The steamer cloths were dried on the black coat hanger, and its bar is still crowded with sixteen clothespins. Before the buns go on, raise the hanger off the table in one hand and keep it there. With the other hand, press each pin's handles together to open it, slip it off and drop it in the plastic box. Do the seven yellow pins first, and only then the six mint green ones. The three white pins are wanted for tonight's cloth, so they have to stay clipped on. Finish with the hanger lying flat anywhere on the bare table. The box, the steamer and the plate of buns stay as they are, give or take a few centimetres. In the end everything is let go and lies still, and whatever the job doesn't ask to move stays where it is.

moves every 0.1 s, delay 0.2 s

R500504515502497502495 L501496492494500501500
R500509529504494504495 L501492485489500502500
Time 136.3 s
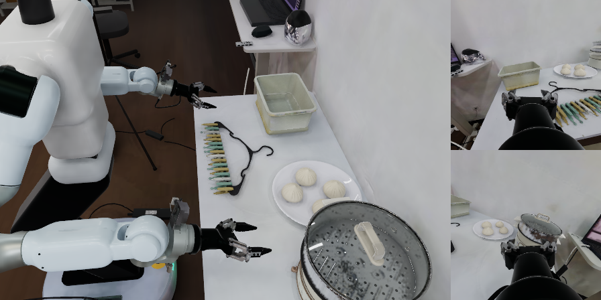C543 R533690372592534520531469410090e375665347 L499711552593537505500515401090e342672525

R500507525503495503500 L502489488492500500500e498496511
R501506525502495502493 L502490491493500500491e497494517
R500509532503494503494 L500494487492501501491
R500511536504493504500 L501492486491501501494
R500507524502495503500 L501495490494500501500
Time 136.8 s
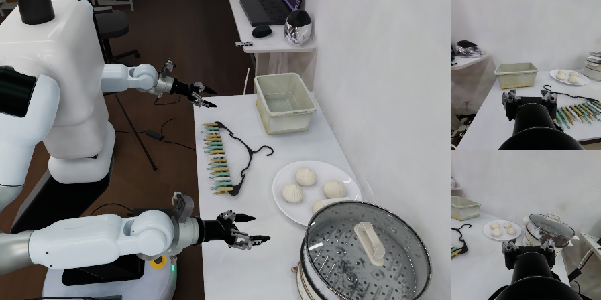C543 R532694384588537530540475412082e378666346 L500708546592540499500500400085e341672528

R501506523501496503494 L502493492494500500495e499496512
R500509531502494503494 L501492489491500501495e499495515
R500509537503492503500 L500493486492501502500
R501507523502495502500 L501494490495500501500
R501507523501496502494 L501494491494500500495
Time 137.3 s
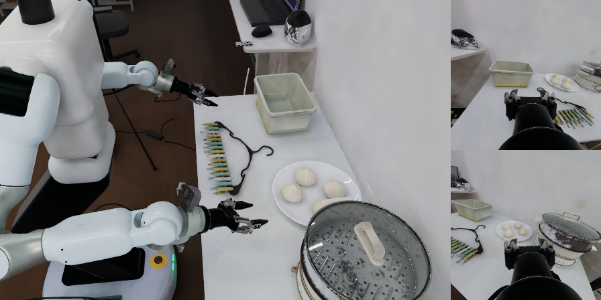C543 R532698399582541540551482416075e383668347 L500705541591541493499485401078e341671531

R500510531502494503494 L501493488491500501495e500497511
R500510537502492503500 L502491487491500501500e500496515
R501507523501495502500 L501494489495501501500
R501507524501496502494 L500495490494501501495
R500510531501494503495e518503500 L501493488492500501495e501498508
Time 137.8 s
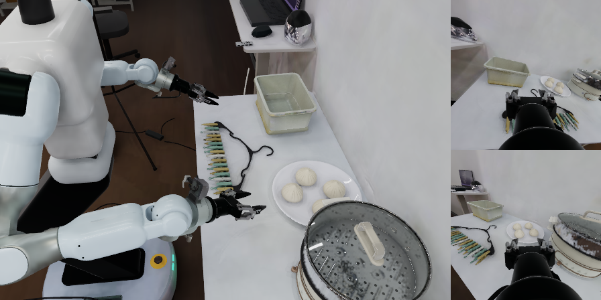C543 R532703413575543550560487421069e390670348 L501702535590541488500472404074e342670533

R500511537502492503500e522503500 L502491488491500501500e501497511
R501507523500495502500 L501494490494501500500
R501507523500495502494 L500495491494500501494
R500509531500494503494 L501493488492500501495e501497509
R500511536500493503500 L502490487491500501500e502496514
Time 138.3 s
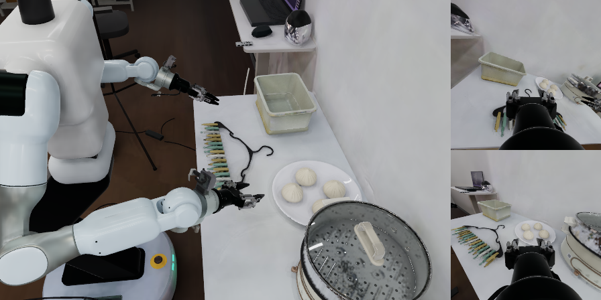C543 R531707426568546557568491427064e398672349 L501700530589541482500460409069e342670536

R501506525500495501500 L500495490495501501500
R501507524500495502494 L500495490494501501494
R500511531499494503494 L501493488491500501494e502497510
R501511537499493503500 L502491488491500500500e502496514
R501506525500495502500e519501503 L500495490495501501500
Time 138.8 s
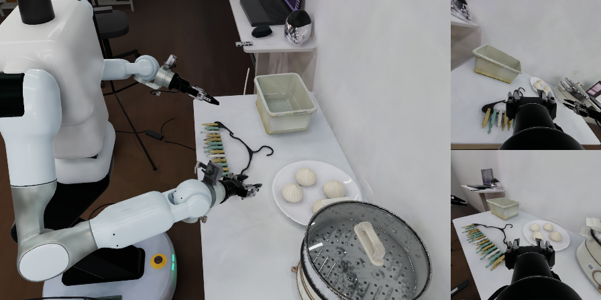C543 R531712440560549563575493434056e406674352 L501697525589540476501447415062e343669538

R501506524500495501494e519500503 L500496490494500501495
R501511529498493502494 L501492487492500501495e503496512
R500512536498492503500 L502492486491500501500e504494517
R501506525499495501500 L501495490495501500500
R501507525499496501494 L500495490494501501495
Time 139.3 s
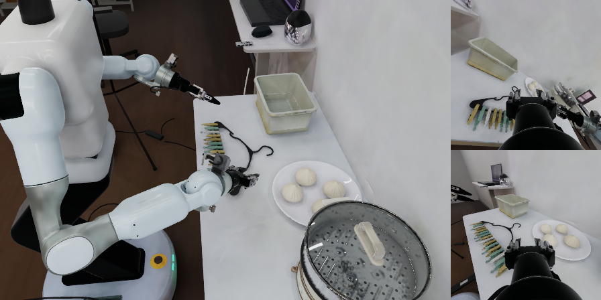C543 R530717455550553569582496443049e416676356 L502693519588537471503435424056e344668543

R500512530498494502494 L501493488491500501495e503497510
R500512537497492503500 L502491488491500501500e504496513
R501507525498495502500 L500496490495501501500
R502506526498496502495 L501494490494500501495
R500513530497494503495e526497515 L501493487491500501495e503498507
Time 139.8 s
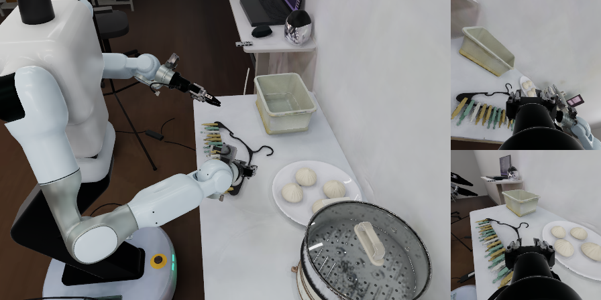C543 R530723469541557571588497452043e427678364 L502691514587535466503426433052e346667547

R500513537497492503500e531496519 L501491486491501501500e504497510
R501508524498495501500 L500496491495501501500
R502508523498496501494 L500494491495500500495
R500513523497495502494 L500494489493500501495e502499504
R500511525497495502500 L501494489493500501500e504498507
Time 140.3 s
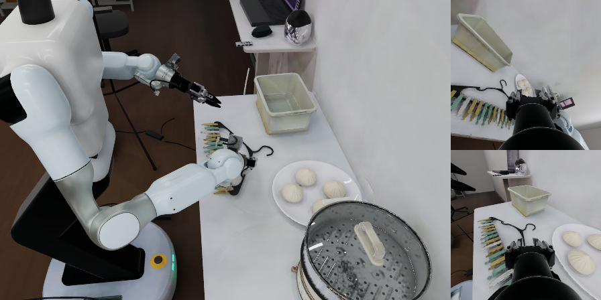C543 R530728482532562572592498461037e437677371 L503688509587532462505418443047e347667549

R501509520498496502500 L501495491495501500500
R501507517498497502500 L501496493496501500500
R501504510 L500498496
R500504508499498500500e511495503 L500498495496500501500
R500507506498498501500e512494502 L500497493495500501500e502500503
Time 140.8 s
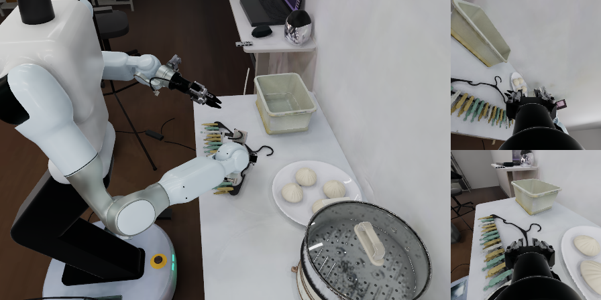C543 R530733491525566571594500467033e444676379 L503685505586528458505413451043e348667550

R501507504497498501500 L501496493495500501500e503499504
R501506505 L500497493496500501500
R500506506498498500500 L501496493496500500500
R500506506498498500500 L501495493495500500500
R500503505 L501496495496500500500
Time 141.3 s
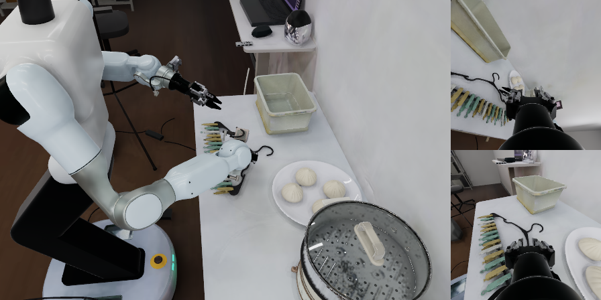C543 R530736493522568569595500469033e448674381 L503684502586527456507410458043e349667550

R499502503e506496500 L500499497
Re506496499 Le501498504
R501501499 Le501498504
R502500499
hold
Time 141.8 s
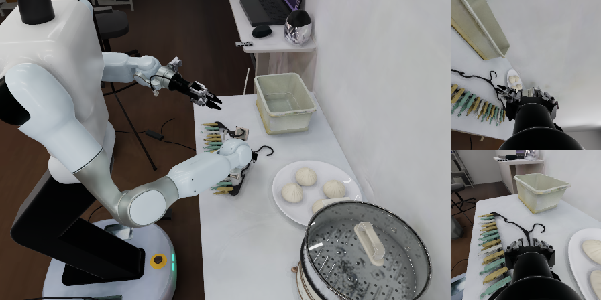C543 R530737495521569569596500471033e450673382 L503683500586525456507408462043e349667550

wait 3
R499503498
R499505496499500501500
R499506496
R499506497500501500500
R499507497
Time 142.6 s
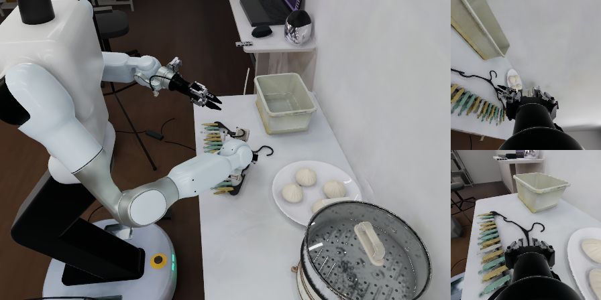C543 R530738494521570569596500471033e450673381 L503683500586525455507408462043e349667550

R498507497e502498496
R500507498e504496497
R501507498
R501506498
R500506500
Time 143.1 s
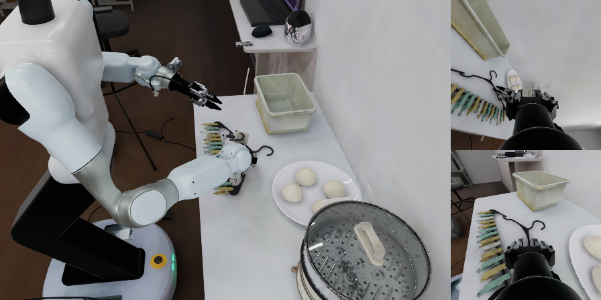C543 R530741494522569569595500470033e451673381 L503683500586525455507408462043e349667550

R499506501
R499506501
R499507501
R499508501
R498509499e504497499
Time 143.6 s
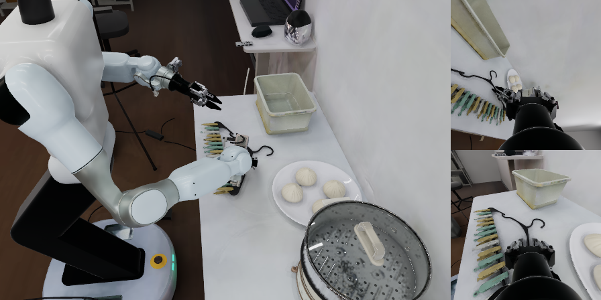C543 R531744493522569569595499470033e451673381 L503683500586525455507408462043e349667550

R500500500500500500500
R500500500
hold
hold
R499501500500501501468
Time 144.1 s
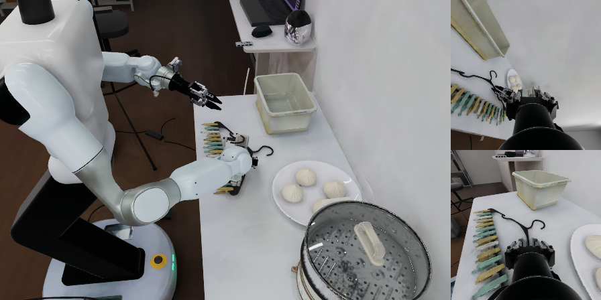C543 R531744495522568570595499470033e452672381 L503683500586525455507408462043e349667550

R499501500500501501468
R500501500500500500479
hold
hold
hold
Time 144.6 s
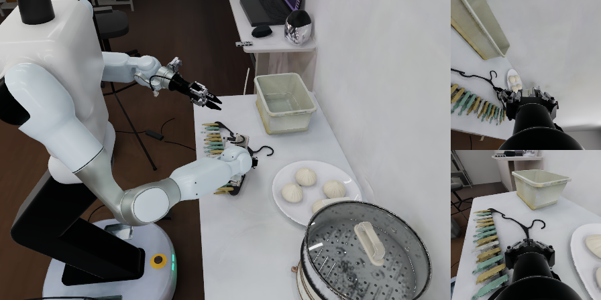C543 R531744495522568569595500470005e452672381 L503683500586525455507408462043e349667550

R503489500
R505478500
R516460502503500501496
R524450503505500502496
R532444503507500504496
R532443503508499506496
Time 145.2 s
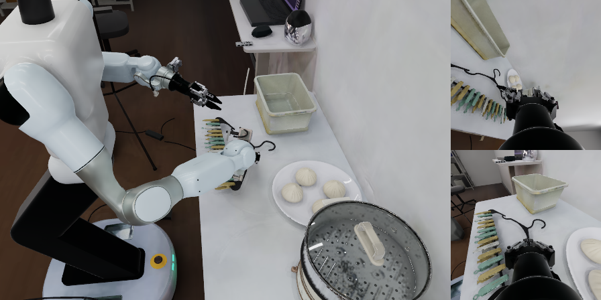C543 R534735495520568571595503470006e455669381 L503683500586525455507408462043e349667550

R530446502508499506496
R526448503509499507496
R516470502505500504496
R509488501
R499498502
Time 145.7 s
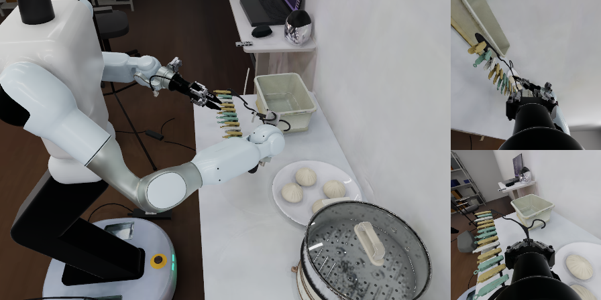C543 R546710496511560579595518473006e465661383 L503683500586525455507408462043e349667550

hold
hold
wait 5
R512498500502506501496 L503503499
R524495501503513502496 L505507497
R529493504504516502496 L510512495
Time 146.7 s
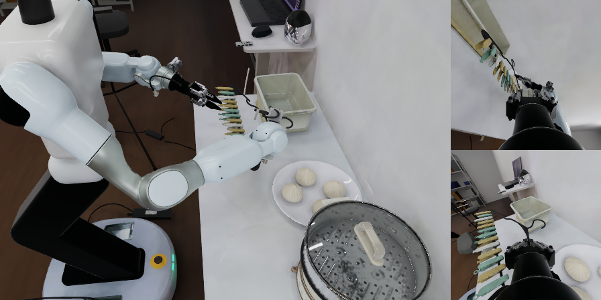C543 R548708496513559580594518471006e466660384 L503683500586525455507408462043e349668550

R529492507505515502496 L513514493
R528492507506515502496e500503511 L518518491
R530493506505516503496e501501510 L521520489
R530494504504516502496 L522522488
R529491506505515502496 L522521488
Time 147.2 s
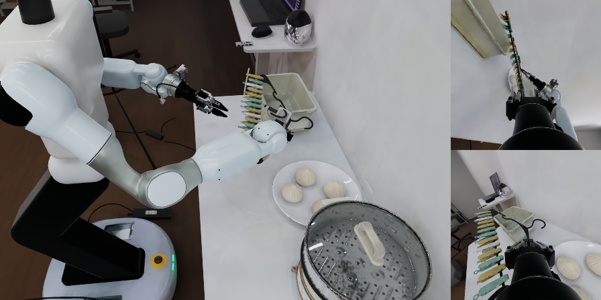C543 R564705497533554577581525447005e464663389 L510690497586525455507408462043e355672548

R515494506504509502496 L514513493
R513496505503508501496e506495503 L512510494
R518496503503509501496e508492502 L513511494
R518496501501508501496 L513512493
R513496502501506500496 L509508496
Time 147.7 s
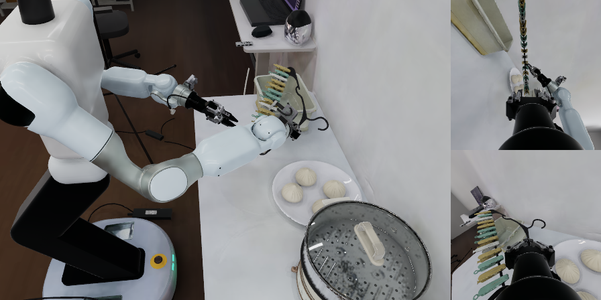C543 R576703499548551571567531432005e465664395 L518698492586525455507408462043e364677544

R508493505502504500496 L506501496
R508493503502504500496e508490496 L505497497
R508494502501504500496e510488493 L505496497
R508496498499503500496 L504496497
R508494498 L504497497
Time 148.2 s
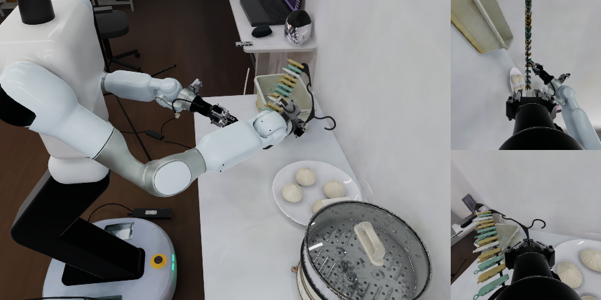C543 R581701500555550568559534427005e467662397 L522700491586525455507408462043e368679543

R507494500501503500496 L504496497
R507493502501503500496e507490497 L503497497
R503495503e507491495 L502498497
R503498498 L500499498
R503500497
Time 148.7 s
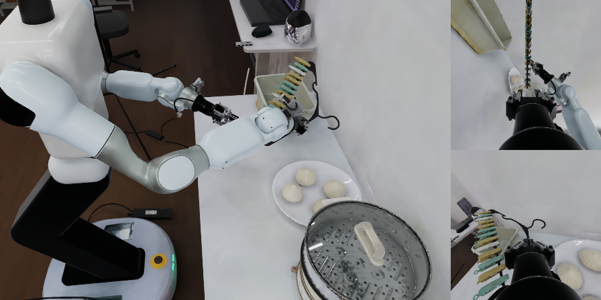C543 R584699500557550565555536425005e469659396 L524699490586525456507408462043e370680542

R502499499
R502498500
R502498500
hold
hold
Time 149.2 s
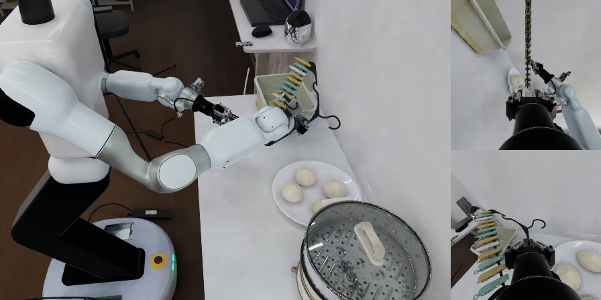C543 R584699500557550565555535424005e470658395 L524699490586525455507408462043e370680542

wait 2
L514502495
L527506491
L529507489
L525508490
L515505494500500500487
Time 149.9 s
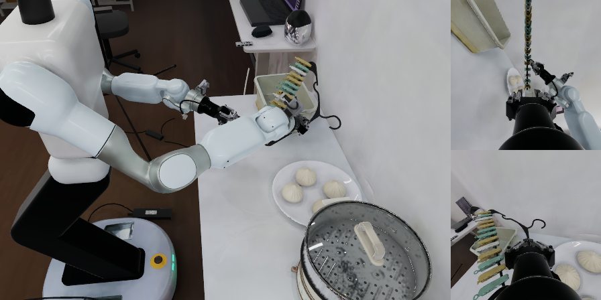C543 R585698499558550565555535424005e470658395 L530700487586524455506408462043e375682540

L506503498500500500487
L501502500501500500461
L500501500501500500468
L500500501500500500481
L499499501500500500489
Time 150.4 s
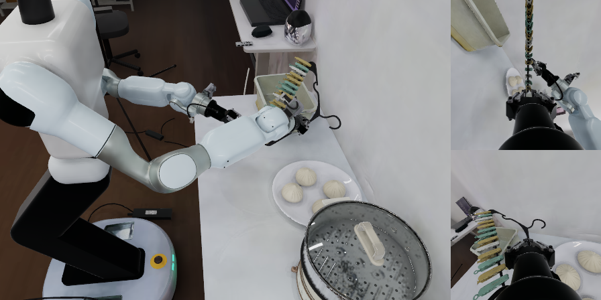C543 R585698500558550565555535424005e470658396 L535702485586525455507408462016e381684538

L488496507500500500489
L476493513500500500489e477491515
L470492518
L469490518
L469490517
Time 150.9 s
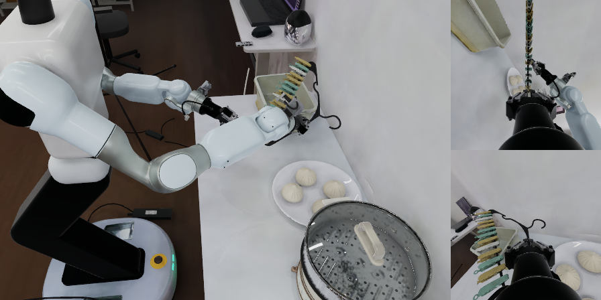C543 R585698500558550565555535424005e470658396 L529700488586525455507408462012e375682541

L471490520
L473490524
L476491524
L493494527
L510496531
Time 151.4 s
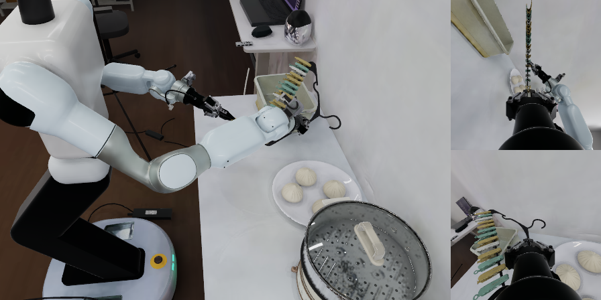C543 R585698500558550565555535424005e470658396 L514695498586524455507408462012e361674549

L518497535
L520499534
L522499533
L523499533
L523499533e521490524
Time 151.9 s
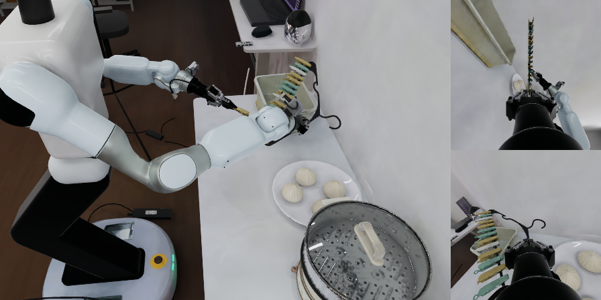C543 R585698500558550565555535424005e470658396 L519694512586525455507408462012e364671555

L523500533e522487527
L522501532
L522502530
L524501530
L525501529e526487521
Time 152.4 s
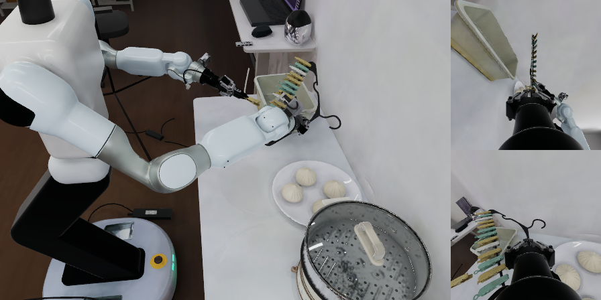C543 R585698500558550565555535424005e470658396 L530693527586524455506408462012e374668564

L527501528e528484522
L527504528
L527504526
L529503526e530490510
L531502524e532488511
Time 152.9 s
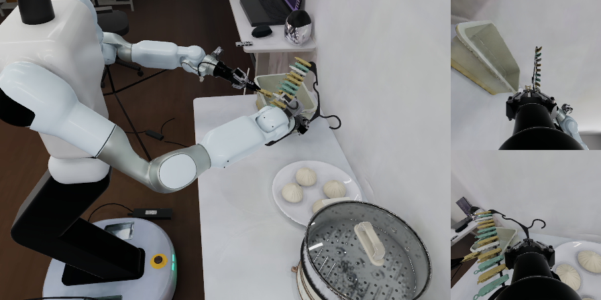C543 R585698500558550565555535424005e470658396 L543693541586524455506408462012e387664571

L530504524
L530504522501500501514
L531504521500499501511
L521501514500499500540e522488506
L508502507500499500540e510485511
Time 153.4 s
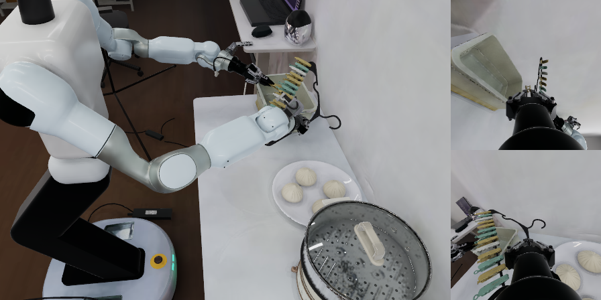C543 R585698500558550565555535424005e470658396 L558694551586525455507408462018e402661573

L501504504501500501530
L500503501501500500512
hold
Le502489509
L491502489e492489511
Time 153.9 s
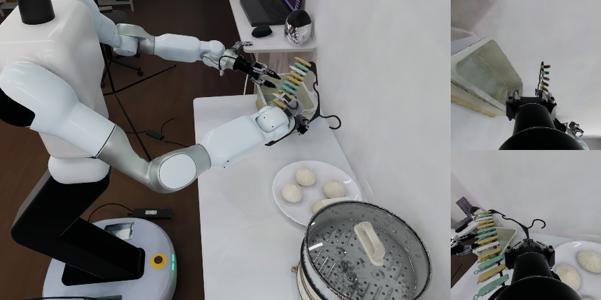C543 R585698500558550565555535424005e470658396 L561694554586524455506408462063e407657575

L482503477
L482502474
L482501475499501501490
L482498474499500500490
L479499468499500500493
